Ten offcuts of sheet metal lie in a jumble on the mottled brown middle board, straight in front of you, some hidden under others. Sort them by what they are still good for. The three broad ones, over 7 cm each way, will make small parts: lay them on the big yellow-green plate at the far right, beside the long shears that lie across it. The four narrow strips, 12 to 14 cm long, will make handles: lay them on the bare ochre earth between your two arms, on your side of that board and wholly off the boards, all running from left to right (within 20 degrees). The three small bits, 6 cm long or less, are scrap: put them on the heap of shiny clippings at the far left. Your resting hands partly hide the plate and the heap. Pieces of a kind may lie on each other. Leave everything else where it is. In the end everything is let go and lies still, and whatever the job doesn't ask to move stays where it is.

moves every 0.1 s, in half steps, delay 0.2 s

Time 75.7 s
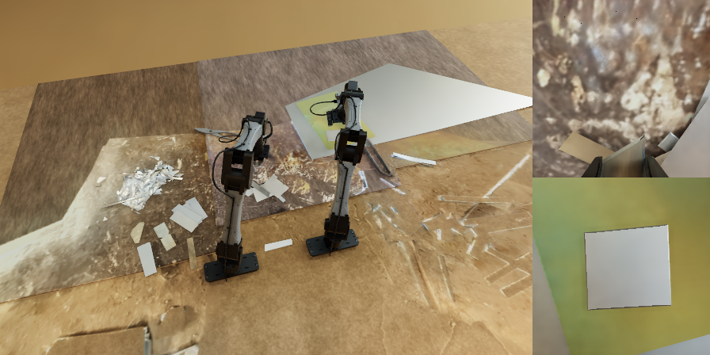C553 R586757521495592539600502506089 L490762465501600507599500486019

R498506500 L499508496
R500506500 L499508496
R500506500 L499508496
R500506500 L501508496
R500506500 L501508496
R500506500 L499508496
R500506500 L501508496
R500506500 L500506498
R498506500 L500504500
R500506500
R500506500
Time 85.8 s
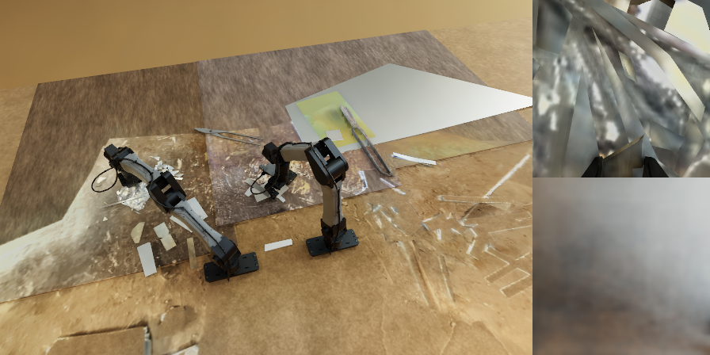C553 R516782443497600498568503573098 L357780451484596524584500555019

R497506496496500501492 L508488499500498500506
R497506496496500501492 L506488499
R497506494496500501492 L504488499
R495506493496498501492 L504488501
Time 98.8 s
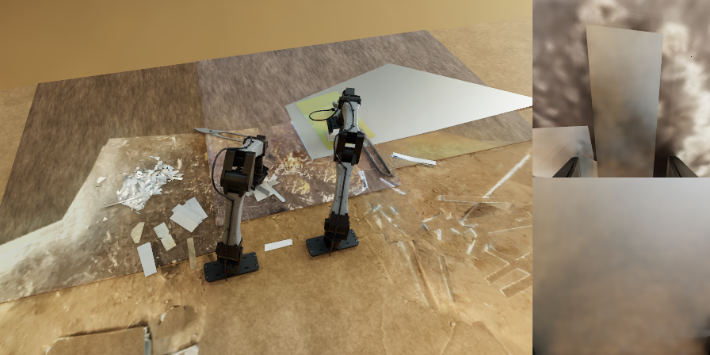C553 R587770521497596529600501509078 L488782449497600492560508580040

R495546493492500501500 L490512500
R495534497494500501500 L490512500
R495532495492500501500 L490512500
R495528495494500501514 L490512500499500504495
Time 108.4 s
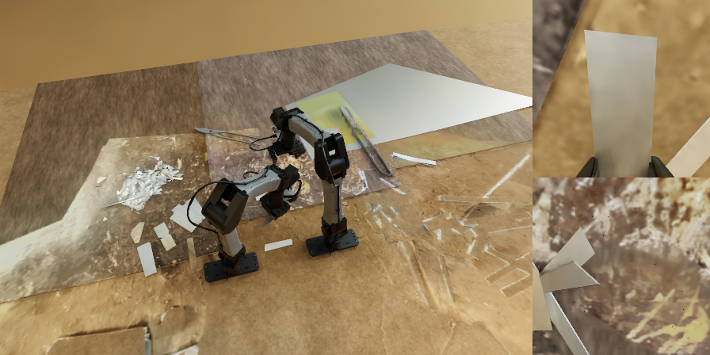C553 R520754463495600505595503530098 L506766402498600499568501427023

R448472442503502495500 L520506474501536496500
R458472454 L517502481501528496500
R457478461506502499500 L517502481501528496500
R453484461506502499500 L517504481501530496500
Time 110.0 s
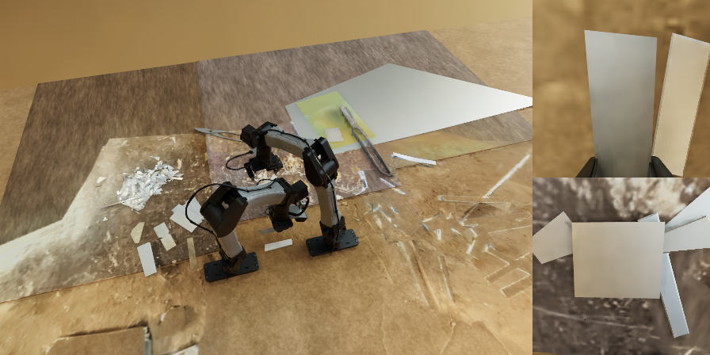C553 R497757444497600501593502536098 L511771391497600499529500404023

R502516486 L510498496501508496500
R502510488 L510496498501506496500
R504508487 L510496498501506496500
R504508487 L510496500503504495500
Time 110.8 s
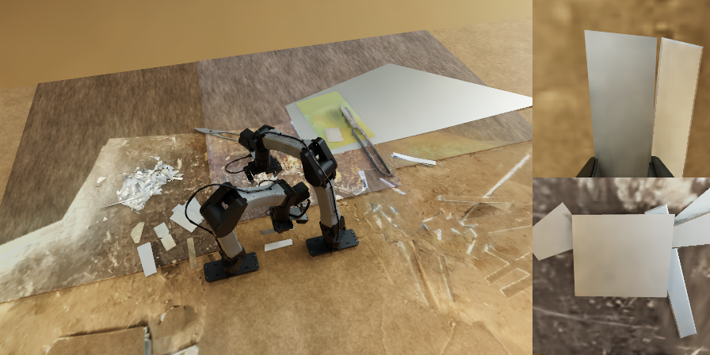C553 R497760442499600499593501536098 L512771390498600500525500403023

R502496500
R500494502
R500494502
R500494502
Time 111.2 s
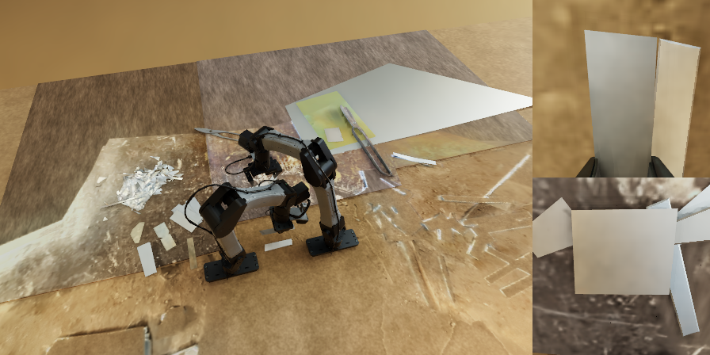C553 R497761441500600499594501535098 L512771390499600500525500403023

R500494502
R500494502
R500494502
R500494502
R502516498
R505538491504502499500
R509564482501504494500
R512578478500506490500
R512562484501506492500
R512564488499506492500
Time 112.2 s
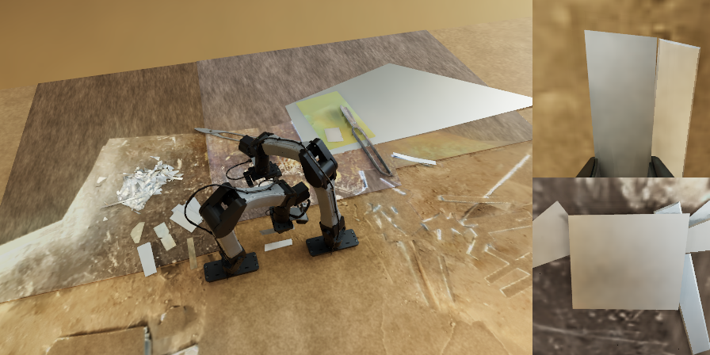C553 R497767440499600502594500535098 L512771390499600500525500403023

R511570492499506492500
R511564492497504492500
R513556492494504491500
R511544494494502491500 L500522500
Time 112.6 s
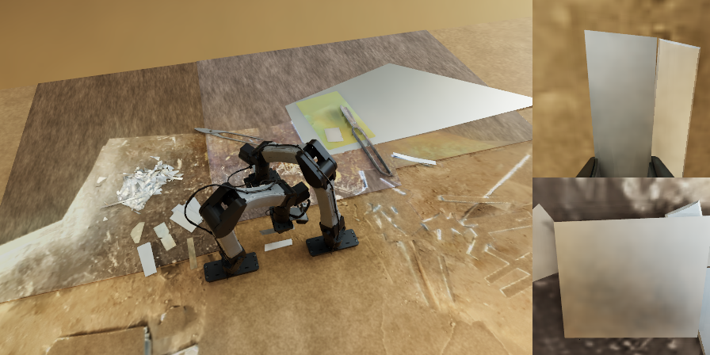C553 R497775439499600504594500533098 L512771390499600500525500403023

R509538494494502491500 L500542500
R509534494494502491500 L495558497
R511534494495502493500 L493566495495500505500
R509532494495500493500 L491558493493500507500
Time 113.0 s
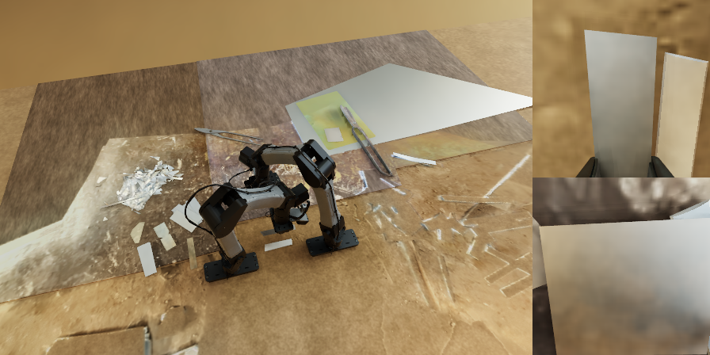C553 R497779438500600504595499532098 L513774390502600502525502403023

R511530494493500493500 L491546493493500507500
R509526494495500493500 L493530495495500505500
R509526494495500493500 L493522497497500505500
R509528494495500493500 L493516497497500505500
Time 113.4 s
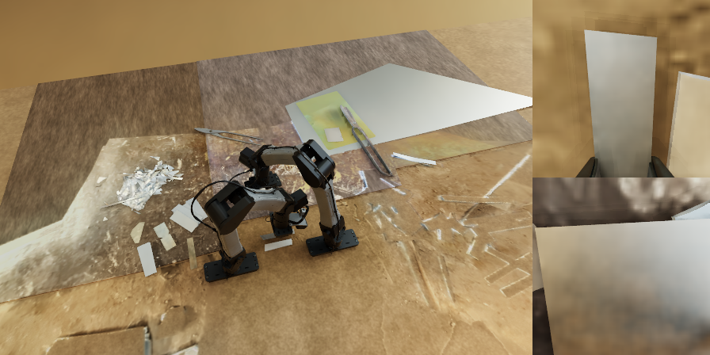C553 R497779438500600504595499532098 L513782390501600502525501403023

R509528494495500493500 L493514497495500505500
R509522494495500493495 L493512497495500505514
R506512497497500496495 L495510497497500505512
R504508499498500498492 L495510497497500505506
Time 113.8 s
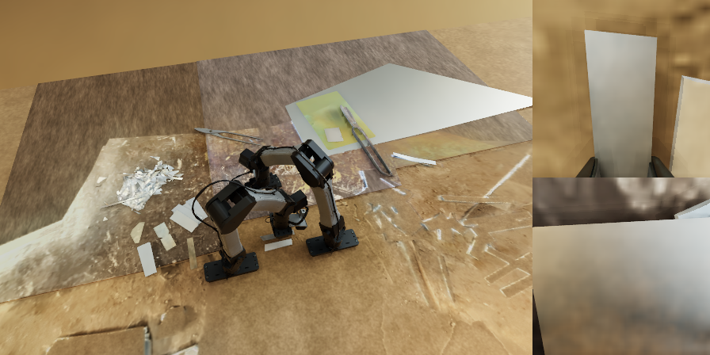C553 R498782438501600503595498532097 L513783390501600502524501403025

R504508499498500498492 L495510497
R504508497498500498492 L496508499
R501508496498500498492 L498504500
R501508496496500499492
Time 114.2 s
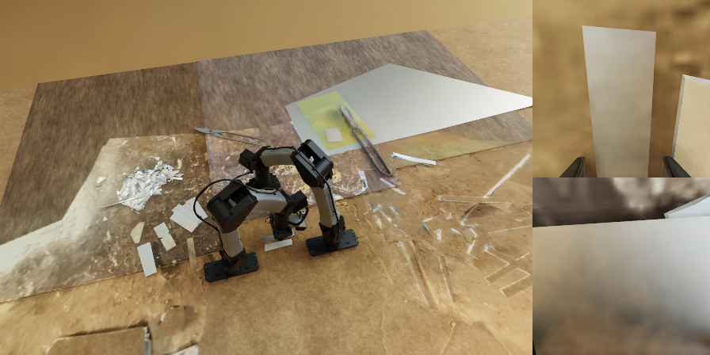C553 R498782438502600503595497532087 L512784390499600500524501403035

R503508495496500499492
R501506496496500499492
R501506496496500499495
R501506496496500499495
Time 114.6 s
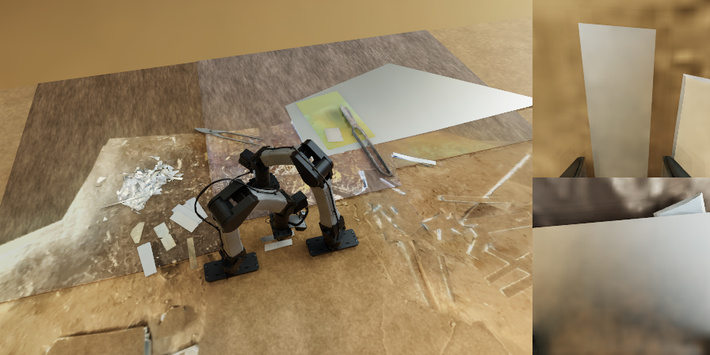C553 R498782438502600503595497532079 L512785390499600500524500403035

R498494498498500502506 L507488505503500493500
R494482499501500506500 L512476508508500488500
R487466504506500509500 L523458514513500482500
R480450512509500515500 L530444521516500477500
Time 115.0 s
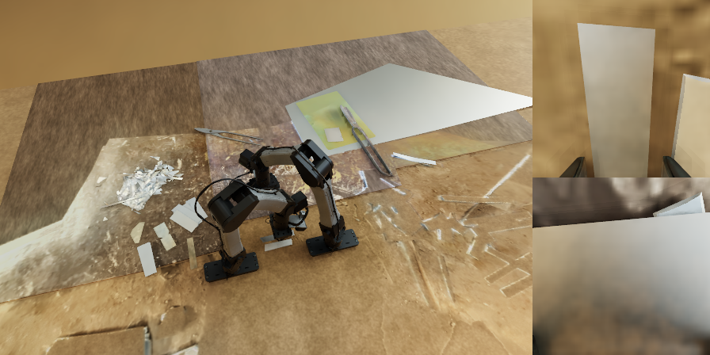C553 R498782438502600503595497532079 L512784390499600500524500403035

R474426516513500518500 L533430525516500477500
R467404522516500522500 L537416526516500477500
R469388519513500520500 L525410518512500484500
R472382517511500518500 L512412508506498489500
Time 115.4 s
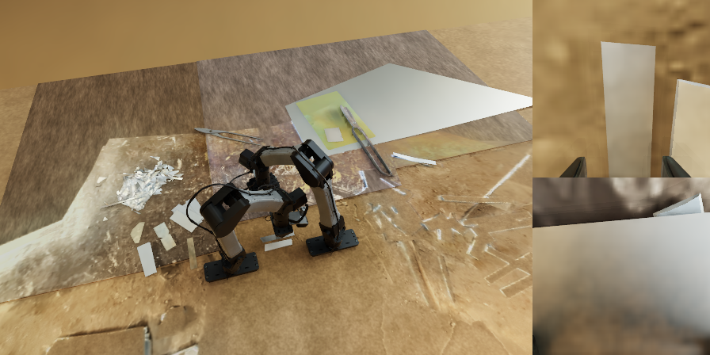C553 R498781438502600504595497532079 L515778391507600506524504403035

R483392507509500515500 L498426498501498496500
R488404502508500513500 L493436493502500498500
R487422504508500513500 L500452500
R479434510511500516500 L507466507505500493500
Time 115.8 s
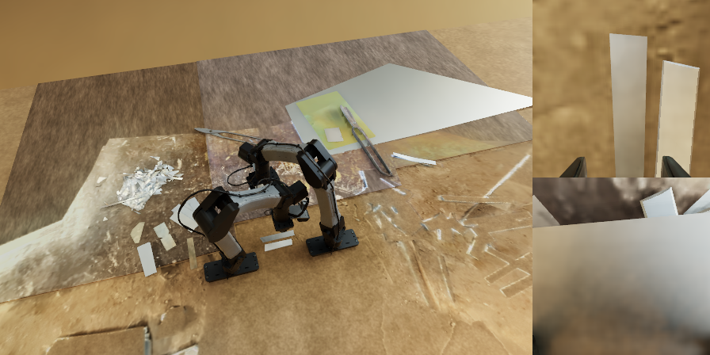C553 R498771438502600504595497532079 L514768391507600506524504403035

R478444512511500516500 L512474508505498493500
R479444510511500516500 L509478507505500493500
R481444509511500516500 L509478507505498493500
R481444509511500514500 L509478507505498493500
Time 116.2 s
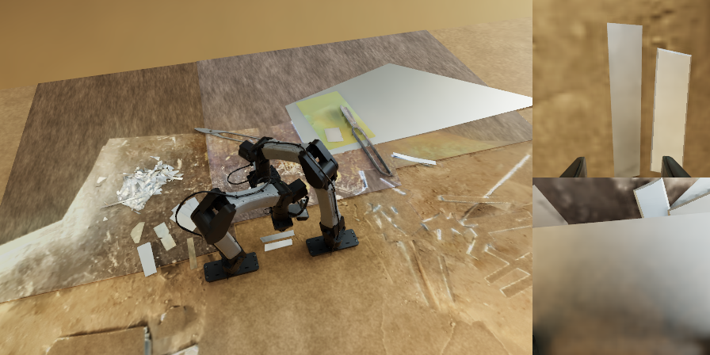C553 R498769438503600503595497532079 L513765390507600506524504403035

R481452509509500515500 L507482507503498493500
R487470504506500509500 L505488505
R496492499 L502496500
hold
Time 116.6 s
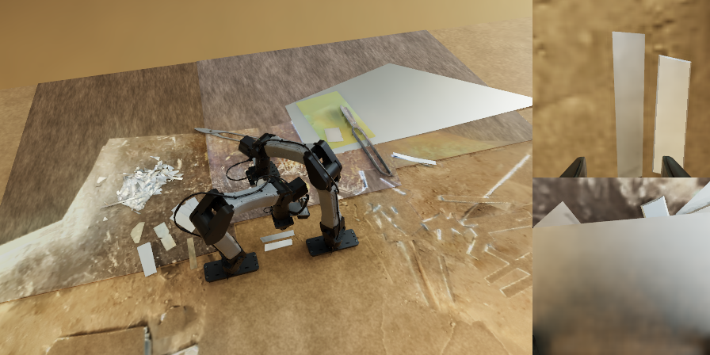C553 R496763439497600508595501532079 L514763391510599507524505403035

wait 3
R521502517
R540502536502504500500
R559502551
R575502561504504501500
R577504560506500501500
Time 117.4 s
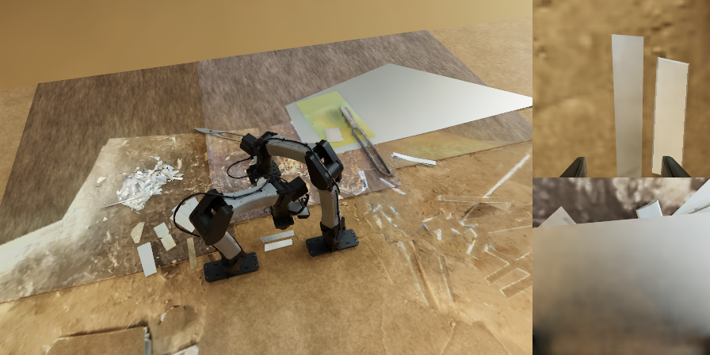C553 R498762441496600508595502530079 L514763391510599507524505403035

R557508535
R556512533502496498500
R563514538
R578512552502500498500
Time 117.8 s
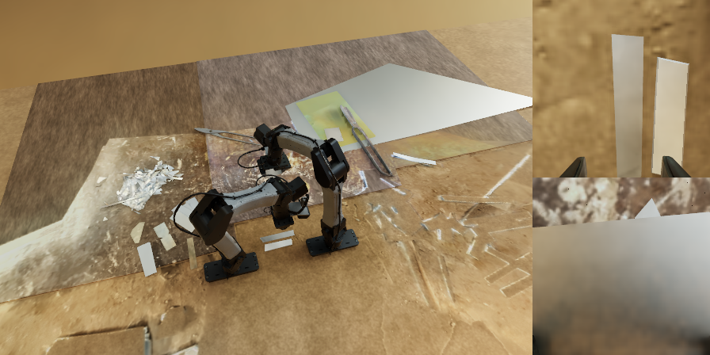C553 R507760451494599511596503526079 L514763391510599507524505403035

R561512537
R557512535502496498500
R560512541502496498500
R574512553504498497500
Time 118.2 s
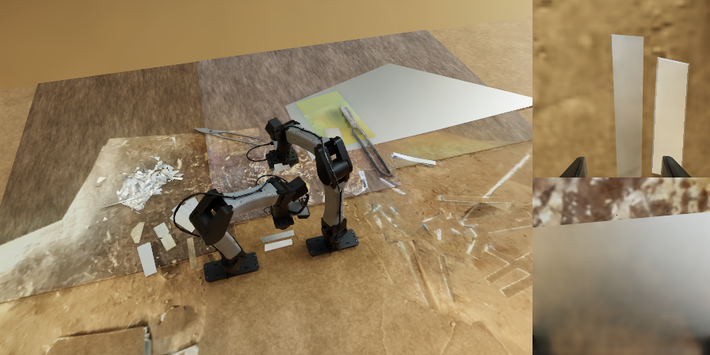C553 R516760458494599513597503524079 L514763391510599507524505403035

R557512539
R554512542502496500500 L497496517500498502506
R557512549502496500500 L495492531500496502506
R569512563504500499500 L495490545500494502500
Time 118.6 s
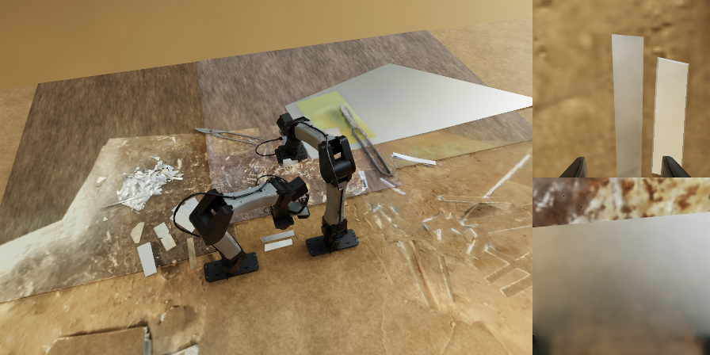C553 R525760465494599515598502522079 L514763391510599507524505403035

R551516550 L498496535
R548522547500496498500 L493498544497498505500
R553522552500496498500 L492492560495496507500
R567520562502500500500 L492490576497494507500
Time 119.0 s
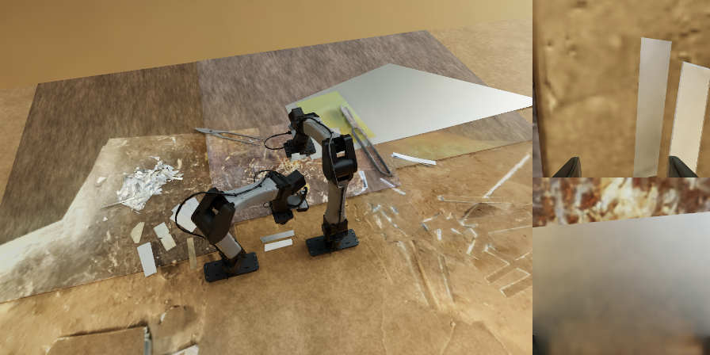C553 R535759473494598519598502520079 L514760396510599508530505405040

R553522548 L495496556
R550522546 L493496556497498505500
R553522552500496500500 L490492564495496505500
R569522560500500500500 L491490581495492505500
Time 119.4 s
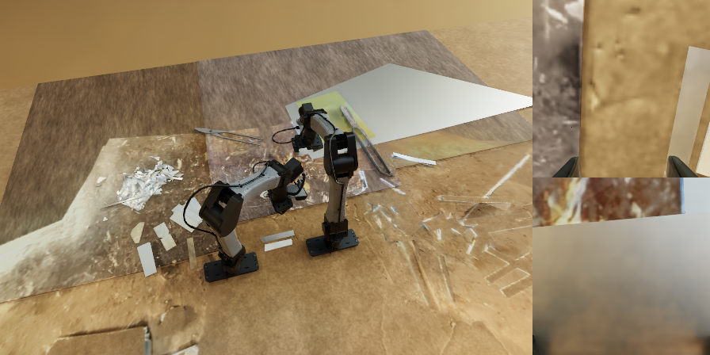C553 R544759481495598521598501517079 L513758406508599507535504407040

R556524541 L493496558
R554526542498498500500 L493498558497498505500
R555526548498498500500 L491494566497496505500
R568528556 L489494581495492505500
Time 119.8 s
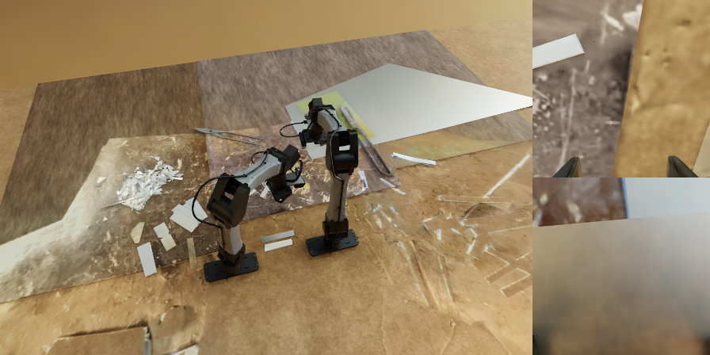C553 R552759489495597524599501515079 L511755417506600506541503409040

R555530539496498501500 L490500560497496505500
R555530539498498500500 L490502560496496503500
R556528545498498500500 L489498567495496505500
R568530556500500502500 L487496583495492505500
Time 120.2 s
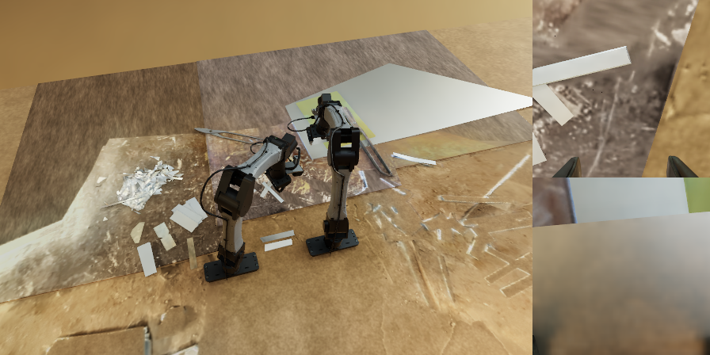C553 R561759497495596526599501514079 L510753427504600505546503411040

R557534539 L490504562495496505500
R557536535496500501500 L490514560495496505500
R556534541 L488520565495494505500
R559534549498500502500 L486524573495492505500
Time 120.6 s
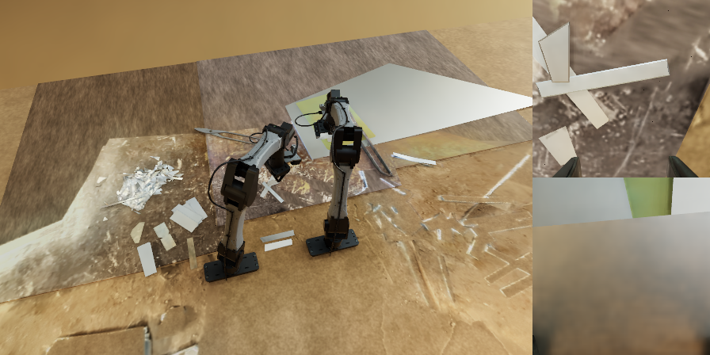C553 R570760505496596529599501511079 L509750438503600504551502414040

R557536539 L484526561495494505500
R550538530496500501500 L487534545495496505500
R539534526 L491538530495498505500
R532536523498498500500 L491542522495498505500
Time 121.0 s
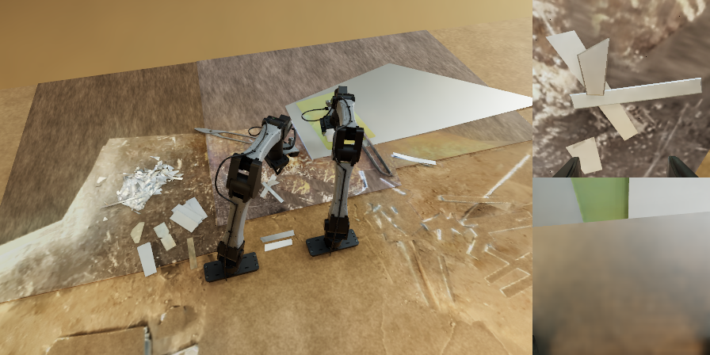C553 R577760512496595530600501510079 L508751448502600503556501417040

R531538517 L491540520495498505500
R529538513 L489536520497496505500
R528536512 L491534522
R526538510 L491534520
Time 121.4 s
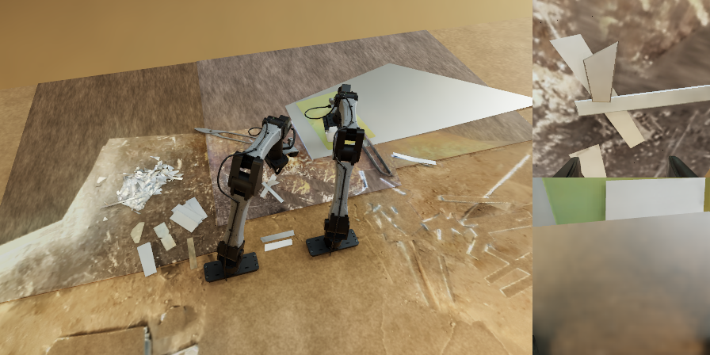C553 R581760516496595532600501509079 L508754450501600500557500418040

R526538510496500503500 L491536520497496505500
R526540510 L489536518495496505500
R523538506 L490534516497496505500
R519538503494498501500 L490526514
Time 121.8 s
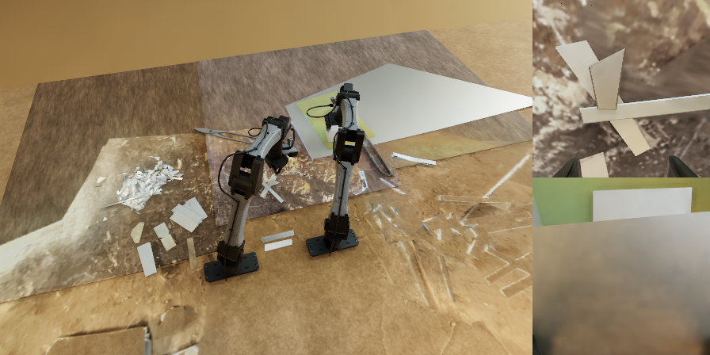C553 R583760518496595532600501509079 L508756451501600501557500418040

R514538500492498501500 L492522512
R514538498492498501500 L491522510
R514538500494498501500 L491522510
R514540498494498501500 L491522510
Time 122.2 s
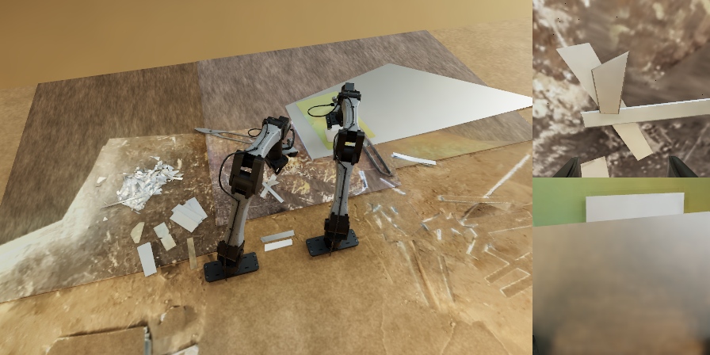C553 R584760519496594533600501509079 L508758452501600500558499418040

R512534498494498501500 L491520508
R507528495494500503500 L492514503
R501520496 L496506503
R497506496
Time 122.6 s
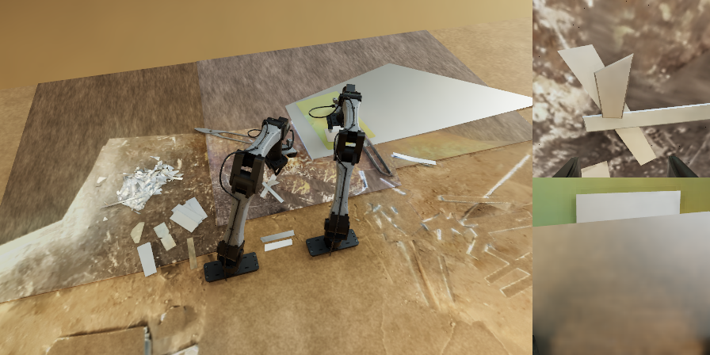C553 R586763519496595531600501509079 L507760453501600499558499419040

R498502498
hold
hold
hold
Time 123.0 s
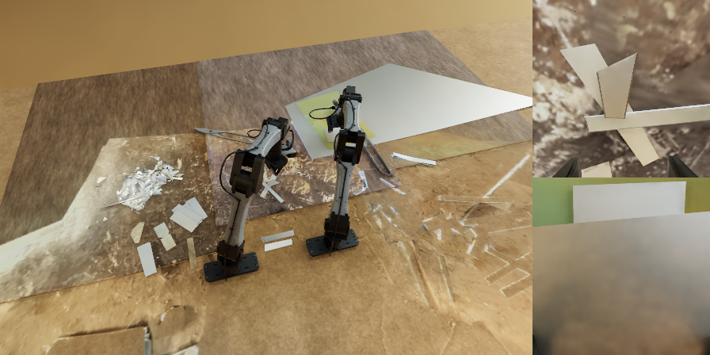C553 R586765519495595530600502509079 L507760453500600499559499419040

hold
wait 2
L500522500500502502505
L502544502502504502505
L501574494501506504500
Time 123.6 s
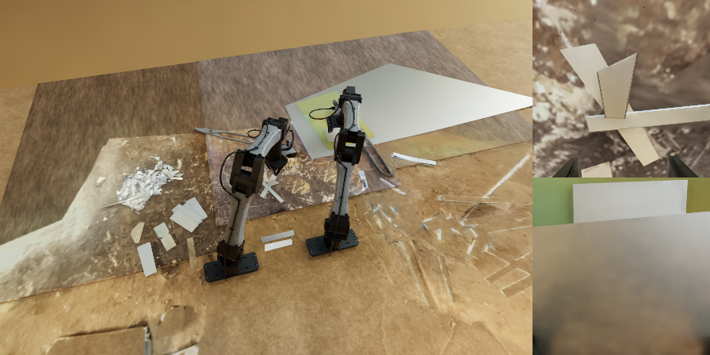C553 R586766519495595530600502509079 L507760454500600500559500419041

L499588484497508507500
L499570480495508507500
L499566480495508507500
L501568482497508505500
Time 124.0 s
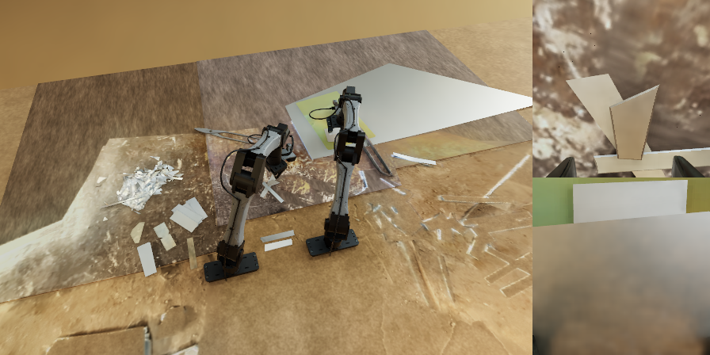C553 R586766519495595530600502509079 L507771456500600504559503419044

L501560482495508505500
L500546476493508505500
R499518508 L503530479494508503500
R497540517 L503520481496508503500
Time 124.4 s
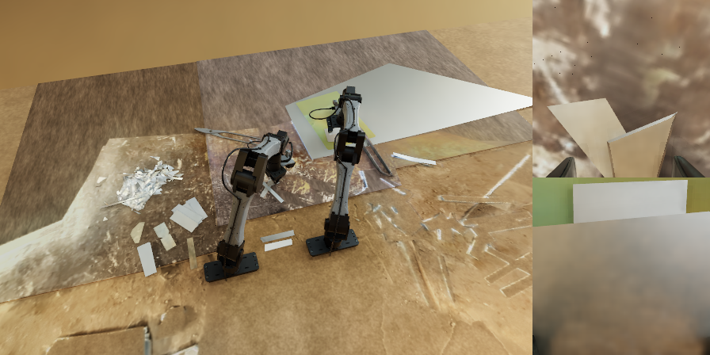C553 R586766519495595530600502509079 L507780456499600505559505419044

R495560519 L503516483496508503500
R493578519494500501500 L503514481494508503500
R491584508490500502500 L505514483494508503500
R493568505492500501500 L505514483494508503500
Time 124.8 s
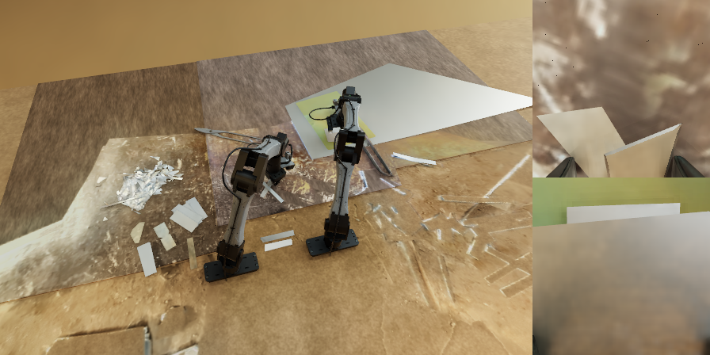C553 R586768522496594533600501509079 L506782456498600505559505419044

R494536503 L505512483496508503500
R496526501 L505510483496508503500
R493526497 L505512483496508503500
R493520497 L505512483496508503500
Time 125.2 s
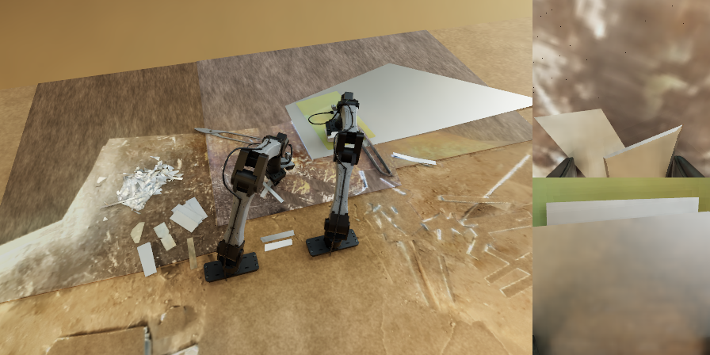C553 R587776523495595531600502509079 L506782456498600504558505419044

R493518497498500498514 L503512483496506501495
R493518497498500498512 L503510483496504501495
R495510495496500501506 L503510483496504501492
R496494503 L501512484494504501492
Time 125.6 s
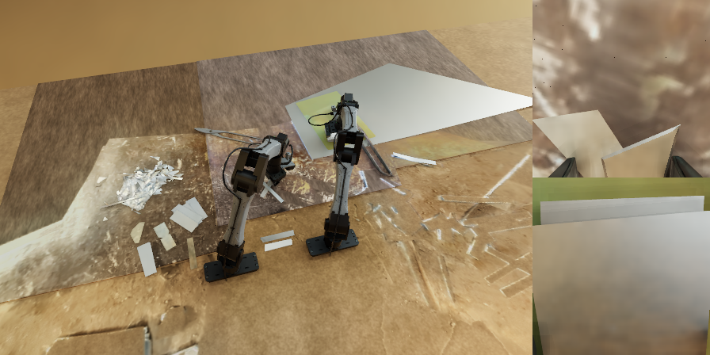C553 R587779523495595531600502509088 L506782456498600505557505418042

R497492505 L501512484494504501492
R497494509 L500510486494502501492
R497498505 L501510484494502501492
R499498504 L501510484494502501492
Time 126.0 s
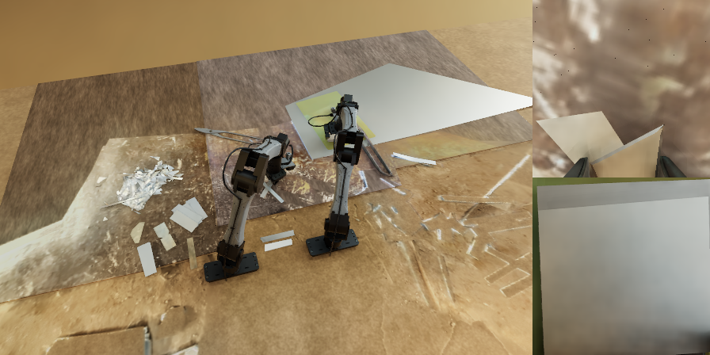C553 R586779522495595529600503509091 L506782456497600505556506418030

L502510486494502501492
L502510486494502501495
R502504502 L502510486494502501506
R503482493 L502498488498502498500
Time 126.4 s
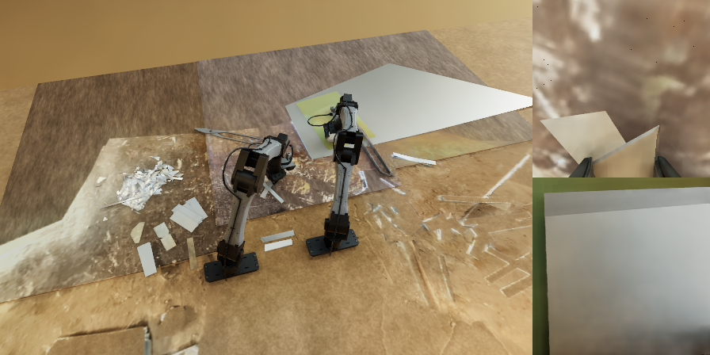C553 R586778523495595530600502509091 L506782456497600506556506418028

R504462485 L505486491500502498500
R504438477 L508472497503502495500
R507408479 L511460506509502494500
R508396487510500496500 L512452508511502494500
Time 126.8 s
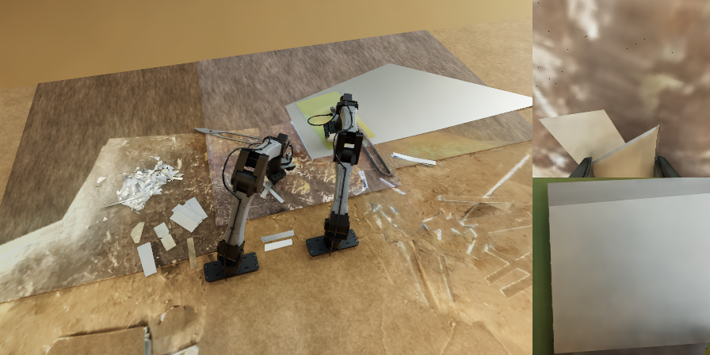C553 R586778521494596527600503509091 L506782456497600506556507417028

R509380492513500496500 L515430516513500492500
R511372490515500495500 L518406523519500491500
R510396496515500495500 L518394525518500489500
R508424499514500498500 L519388529520500488500
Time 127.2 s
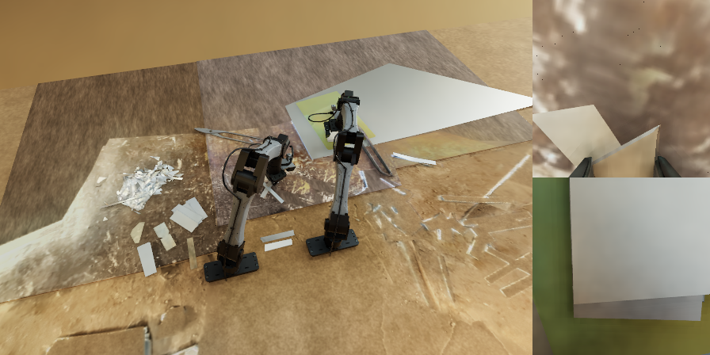C553 R585770517494597524600504509091 L506782454496600504555505417028

R508446499510500498500 L519396527520500488500
R508456497508500499500 L516410524518500489500
R510456496508500497500 L515418520515500491500
R510456496508500497500 L513422518515500491500
